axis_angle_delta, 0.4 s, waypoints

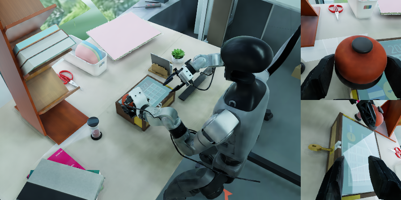R 294 -26 131, 38 80 -47, 82 -6 57, 34. L 381 120 123, 89 -24 -38, -24 -97 4, 64. Camera -129 679 1012, 38 -52 -76, -81 -59 0

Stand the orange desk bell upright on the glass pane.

right position: 0.0 0.0 0.1; rotation: -0.75 0.64 0.18 0.3; gripper: 3.4
left position: 0.4 -4.2 -2.2; rotation: 0.18 -0.31 -0.93 8.7; gripper: 2.3
